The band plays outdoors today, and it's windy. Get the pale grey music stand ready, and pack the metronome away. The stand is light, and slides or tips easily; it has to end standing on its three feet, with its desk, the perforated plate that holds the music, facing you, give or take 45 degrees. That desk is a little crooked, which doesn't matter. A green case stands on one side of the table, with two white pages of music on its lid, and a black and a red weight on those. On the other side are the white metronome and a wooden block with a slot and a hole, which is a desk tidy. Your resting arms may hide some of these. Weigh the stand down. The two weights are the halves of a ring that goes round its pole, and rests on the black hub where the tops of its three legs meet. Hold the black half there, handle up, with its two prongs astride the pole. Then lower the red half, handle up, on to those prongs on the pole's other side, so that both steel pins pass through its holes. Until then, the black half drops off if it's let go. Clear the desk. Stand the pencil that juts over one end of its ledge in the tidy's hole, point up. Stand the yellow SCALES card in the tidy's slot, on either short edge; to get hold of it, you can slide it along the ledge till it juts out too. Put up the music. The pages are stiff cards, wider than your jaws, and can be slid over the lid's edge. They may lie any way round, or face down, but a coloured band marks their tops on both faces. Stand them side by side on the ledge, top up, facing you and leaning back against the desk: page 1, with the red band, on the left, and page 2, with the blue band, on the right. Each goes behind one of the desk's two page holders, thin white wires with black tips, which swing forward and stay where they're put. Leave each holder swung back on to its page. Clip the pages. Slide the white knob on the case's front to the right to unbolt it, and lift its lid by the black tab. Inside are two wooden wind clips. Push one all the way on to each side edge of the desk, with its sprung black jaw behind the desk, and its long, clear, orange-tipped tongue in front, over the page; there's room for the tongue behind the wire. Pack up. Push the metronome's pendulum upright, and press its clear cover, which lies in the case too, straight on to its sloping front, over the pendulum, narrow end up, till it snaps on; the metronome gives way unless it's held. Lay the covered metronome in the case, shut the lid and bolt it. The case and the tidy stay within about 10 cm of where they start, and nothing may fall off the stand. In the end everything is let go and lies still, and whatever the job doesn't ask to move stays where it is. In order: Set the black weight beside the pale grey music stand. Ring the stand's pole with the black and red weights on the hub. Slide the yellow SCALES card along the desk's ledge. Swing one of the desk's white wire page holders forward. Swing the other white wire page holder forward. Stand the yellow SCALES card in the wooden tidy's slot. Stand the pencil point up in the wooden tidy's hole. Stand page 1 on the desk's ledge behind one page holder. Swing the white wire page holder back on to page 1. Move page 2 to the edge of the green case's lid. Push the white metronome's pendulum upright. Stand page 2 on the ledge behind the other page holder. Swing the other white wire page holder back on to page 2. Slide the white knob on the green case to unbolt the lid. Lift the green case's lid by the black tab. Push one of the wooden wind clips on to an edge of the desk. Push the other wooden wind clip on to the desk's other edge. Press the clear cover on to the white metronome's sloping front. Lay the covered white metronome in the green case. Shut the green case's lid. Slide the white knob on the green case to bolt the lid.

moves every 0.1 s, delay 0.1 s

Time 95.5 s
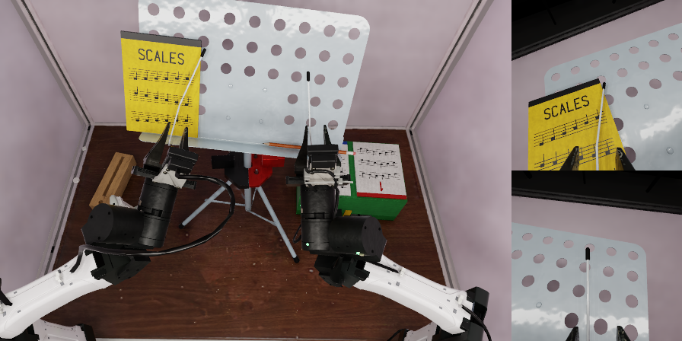C558 R527630352497456590599489498027 L469632354523456587591542497027

R495502497 L501503503
R496500498 L501503503
R498500499 L501503503
R498500499 L501503503
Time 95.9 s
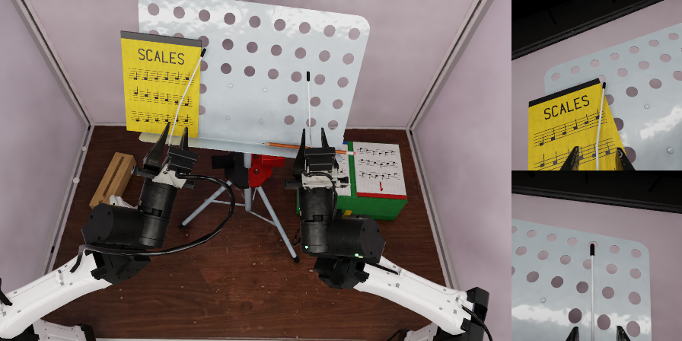C558 R526631352496456590599488499027 L469632354523457587591542497027

R498500499 L501503503
R498500499 L502502502
R498500499 L502502502
R498500499 L503502502
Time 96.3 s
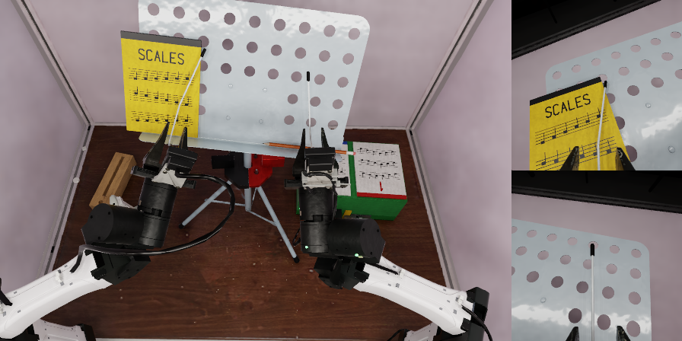C558 R526631352496456590599488499027 L468632354522457588591541497027

R498499499 L503502502
R498499499 L503502501
L503502501
L503501501
L503502510495500502508
L502502519489499503508
L502503532481498505505
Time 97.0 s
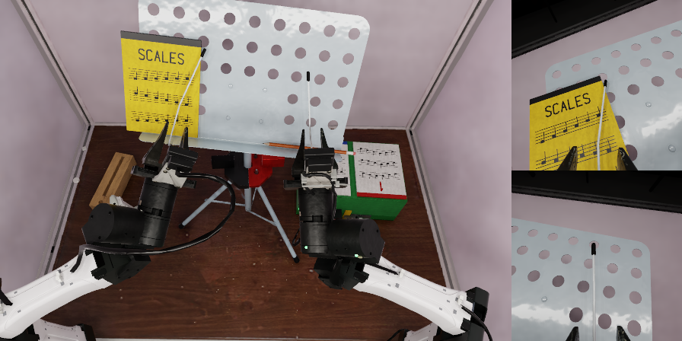C558 R526631352496456590599487499027 L469632355522458588591542497032

L500506541474498506500
L501512544474498507500
L506522543476499508500
L511529538481500509500
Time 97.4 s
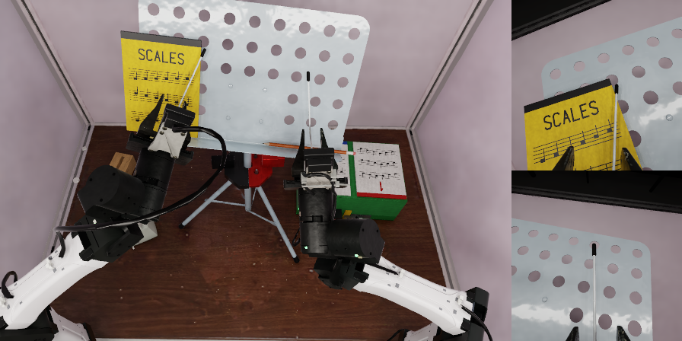C558 R526631352495456590599487499027 L467625364519472594591541494034

L514528534486501508500
L512521526491502506500
L507511520495503503500
L503504511497503500500
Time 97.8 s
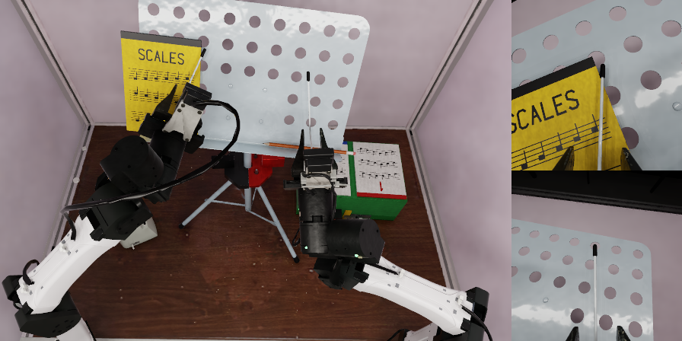C558 R526631352495456590599487499027 L470632374519485597588547490034

L500500506499503499500
L500500502
L500500502
L499500502499501498495
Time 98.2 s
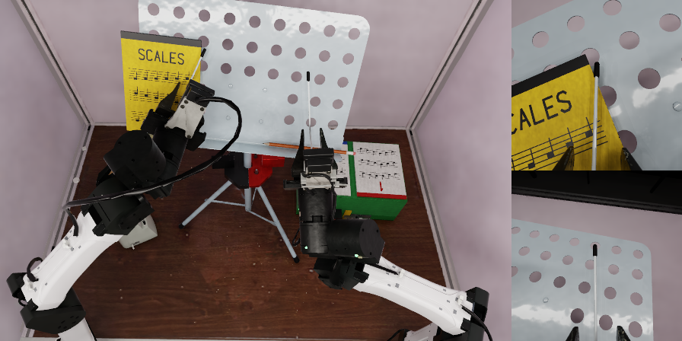C558 R526631352495456590599487499027 L471632375521486597587548488034

L499500502499501498495
L498500503499501498495
L498500502499501498495
L498500502499501499495
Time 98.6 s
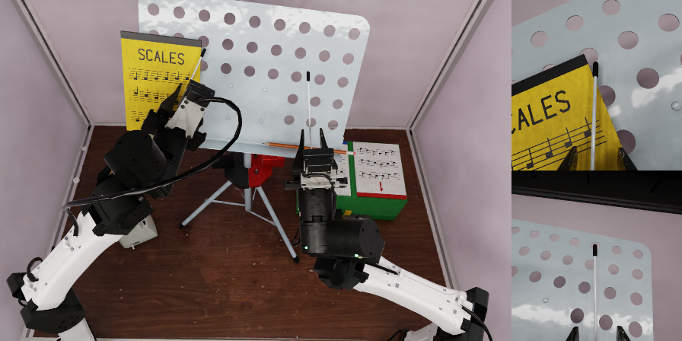C558 R526631352495456590599487499027 L471632375521487597587547488029

L498499502499501499495
L498499502500501499495
L498498502500501498495
L498499503500500498495
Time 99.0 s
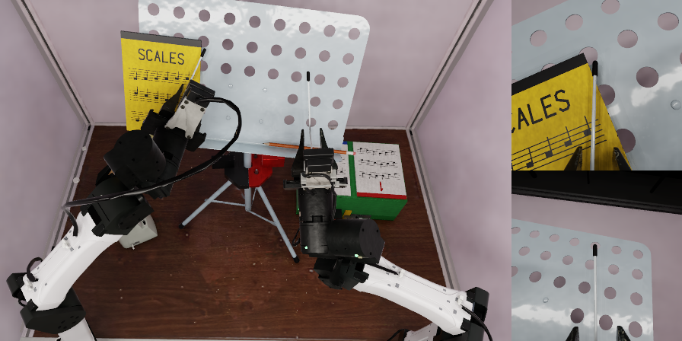C558 R526631352495456590599487499027 L471632375521487597587548487022

L498499503500500498495
L498499503500500498495
L498499503500500498495
L498499503500500498495
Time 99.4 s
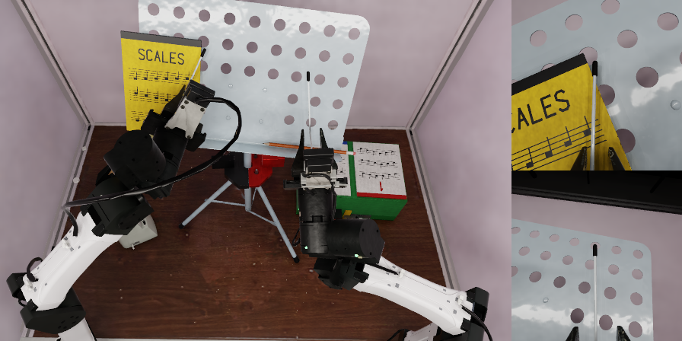C558 R526631352495456590599487499027 L471632375521487597587548487014

L499499502500500498495
L499499502500501498495
L501499501500501499495
L501499500500501499495
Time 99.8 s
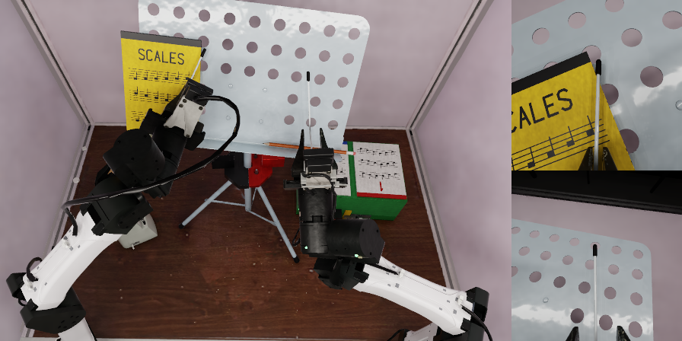C558 R526631352495456590599487499027 L471632376521487597588547488006

hold
hold
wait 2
L501499500500501500509
hold
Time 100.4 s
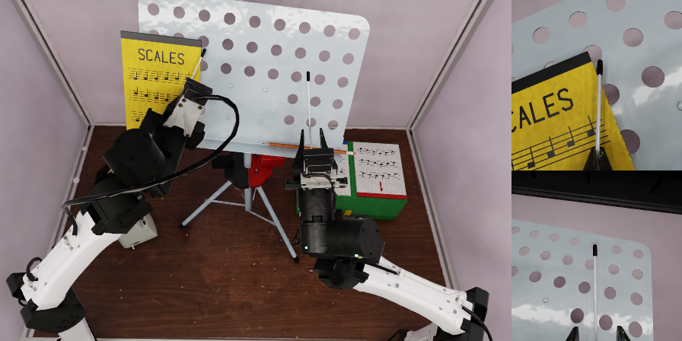C558 R526631352495456590599487499027 L470632376521487597588546487002

hold
hold
hold
hold
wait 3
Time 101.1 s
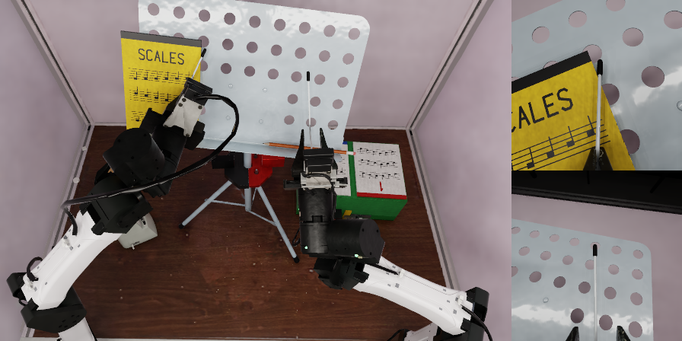C558 R526631352495456590599487499027 L470633376521488597588546487002

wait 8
L500497496503501498500
L500495492505501495500
L499492487508502492500
L499489481511503490500
L498489478513502491500
L500489475514502493500
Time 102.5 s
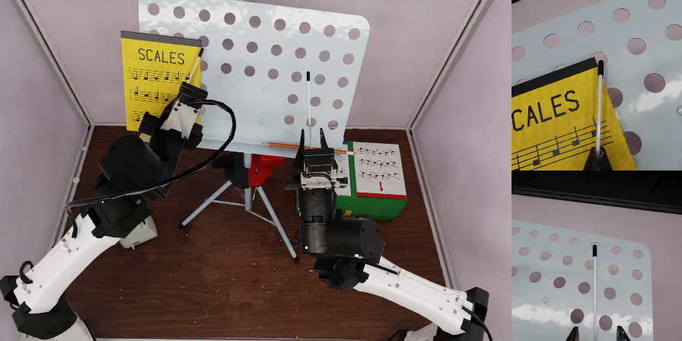C558 R526630352495456590599487499027 L470631375521479595590542489003

L503491472514501496500
L506494470514501498500
L508496472512501500500
L507498476511500501500
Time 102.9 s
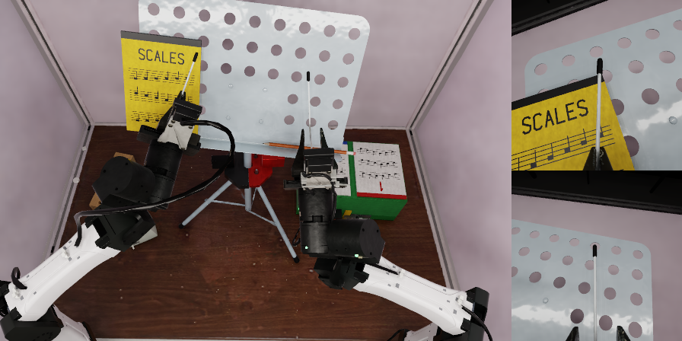C558 R526630352495456590599487499027 L470629369521465591592540494003

L505499483507500501500
L503500487504500500500
L502500489
L502500490
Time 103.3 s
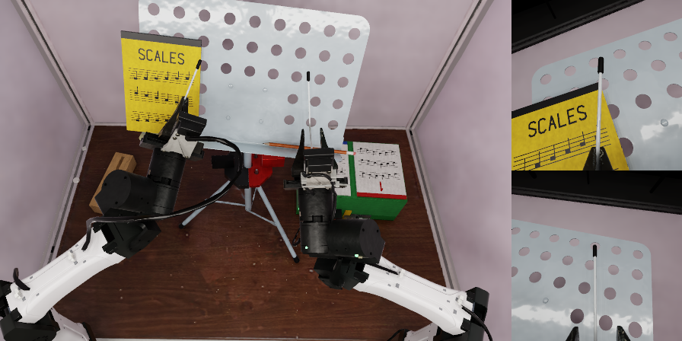C558 R526630352495456590599487499027 L471628366521459589591542498003

L502500490500502499525
L501500491500502499525
L500501492499501499517
L497503495
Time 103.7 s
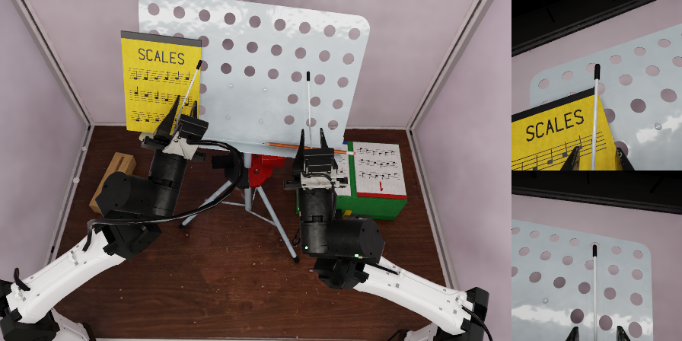C558 R526630352495456590599487499027 L472628365523457587591542496027

L496504495
L496504495
L494508487
L492512479
L490516472
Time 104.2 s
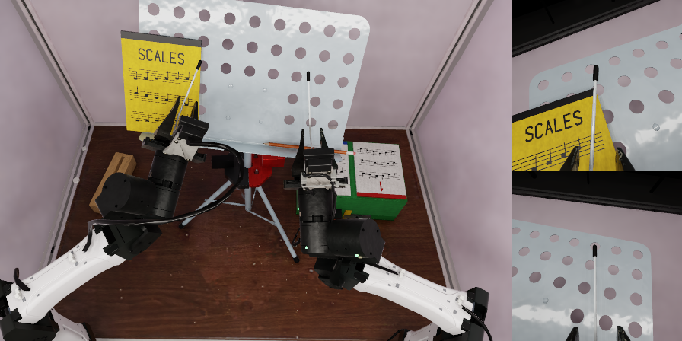C558 R526630352495456590599487499027 L473628364524457587591542495027

L484514469498497499500
L483508478498496498500
L484506488498495498500
L487505496497494498500
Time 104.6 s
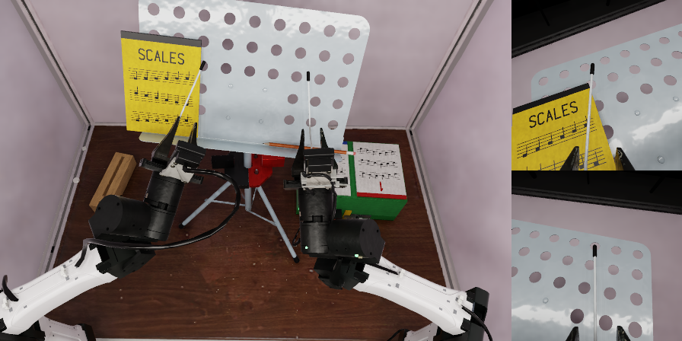C558 R526630352495456590599487499027 L472631356527457586591542493027

L492509500497495500500
L493511500496495501500
L494511500496496501500
L494511500496496501500
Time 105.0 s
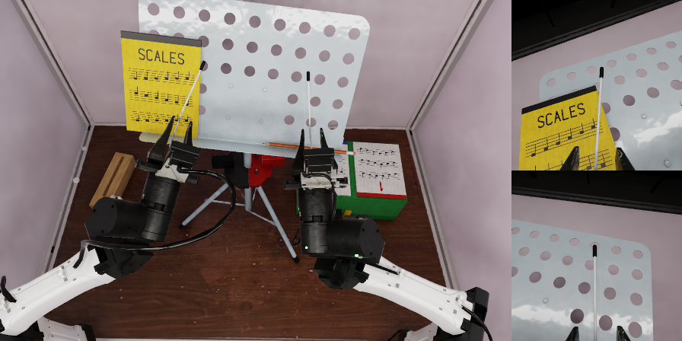C558 R526630352495456590599487499027 L471630355525455586591540494027

L495511500496496501500
L494510500496496501500
L494510500496496501500
L494511500496496501500
L495511500496496501500
L495511500496496501500
L494510500496496501500
L494511500496496501500
L495511500496496501500
L495511500496496501500
L494510500496496501500
L495510500496496501500
L495511500495496501500
L495511500495496501500
L495511500495496501500
L495511500496496501500
L495510500496496501500
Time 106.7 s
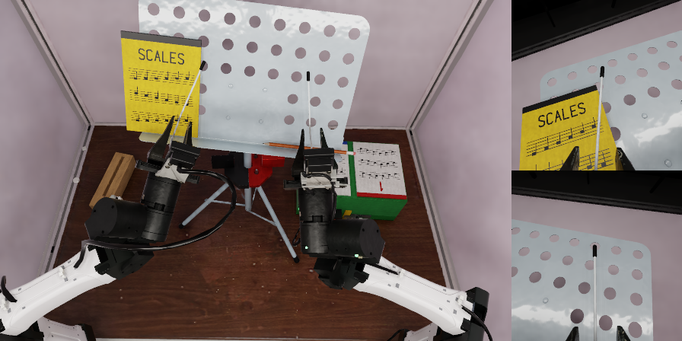C558 R526630352495456590599487499028 L471630355524455586592540495027

L495509500496497501500
L495507499497497501500
L495506499497498501500
L495506499497498501500
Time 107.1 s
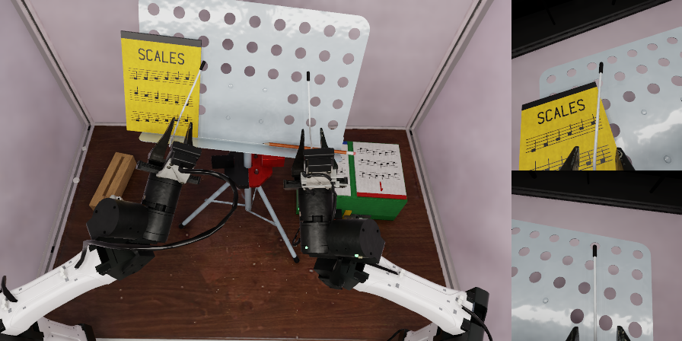C558 R526630352495456590599487499028 L471631356524456587591540495027

L487503493505498507500
L479500488514499514500
L465494487525498525500
L453483489535498532500
L448481497538497538500
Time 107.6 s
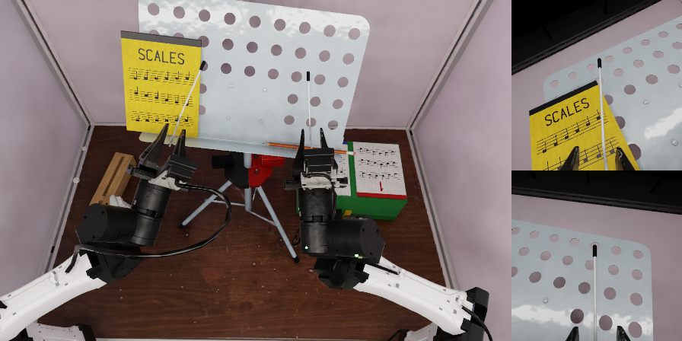C558 R526630352495456590599487499028 L465632355531450581584554501027

L453485502538497543500
L462498509534498548500
L470511517530499551500
L473522522529500551500
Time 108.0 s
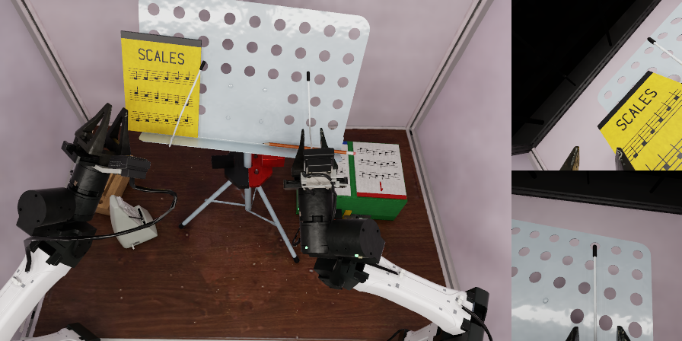C558 R526630352495456590599487499028 L442624359544437564558575533027

L474525523530502549500
L482523521533505545500
L489520514536507541500
L502515505536509534500
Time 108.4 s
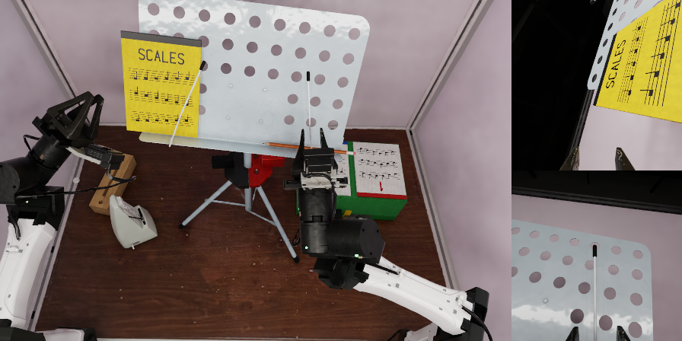C558 R526630352495456590599487499028 L430631371569449550520581556027

L508512500535509529500
L513509497530508523500
L512506499526507518500
L510506503521505513500
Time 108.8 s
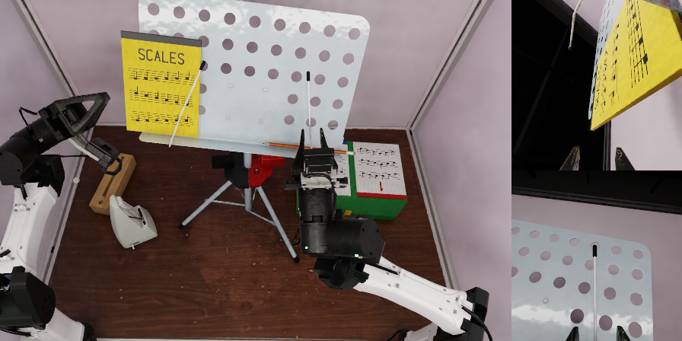C558 R526630352495456590599487499028 L433636374588460526506563578027

L510507506516504510500
L508507508511503506500
L507505508507502504500
L504500506504501500500
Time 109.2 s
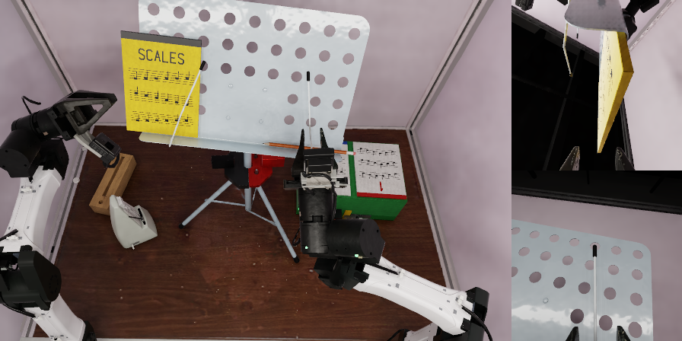C558 R526630352495456590599487499028 L435639375594470514502546589027

L503498505
L502497505498500496500
L501496507497500496500
L500495508496500495500
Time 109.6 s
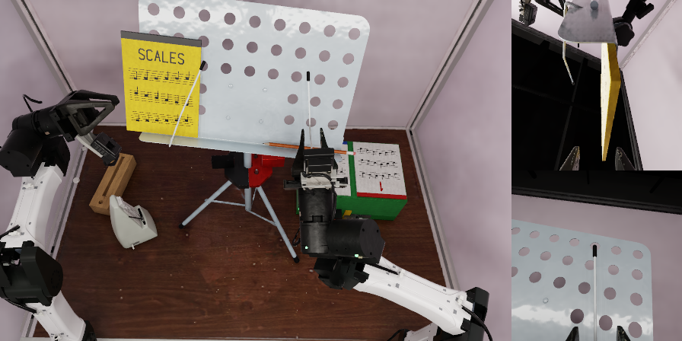C558 R526630352495456590599487499028 L436639374595472512502542591027

L500495508496500495500
L500496508495500494500
L500496509495500494500
L500496509494500494500
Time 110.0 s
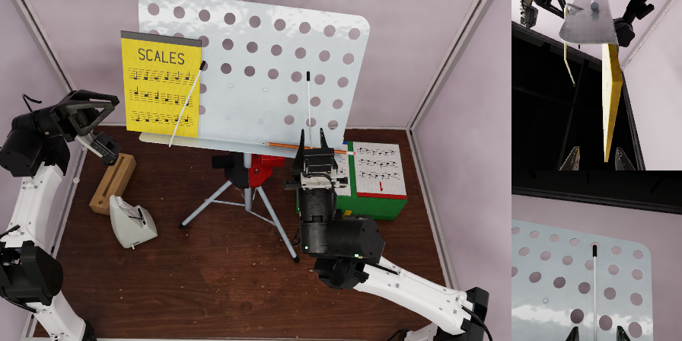C558 R526630352495456590599487499028 L436639374595472511502541591027

L500496510494500494500
L500496510494500494500
L500496510494500494500
L500496509494500494500
L500496509494500494500
L500495509494500494500
L500495509494500494500
L500495509494500494500
L500495509494500494500
L500495509494500494500
L499495509494499494500
L498495508494499494500
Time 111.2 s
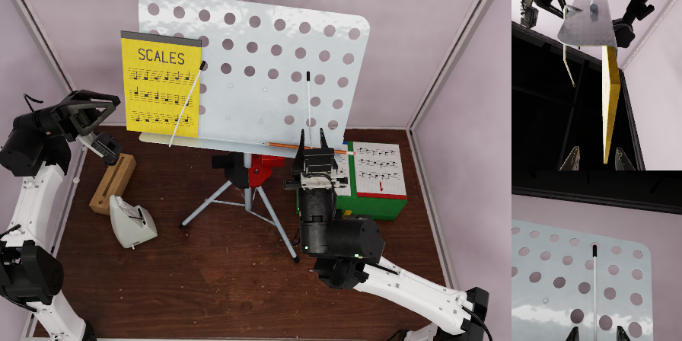C558 R526630352495456590599487499028 L437640374595472511502541591027

L498495506496499495500
L498496504497499496500
L498497504498499497500
L498497504498499497500
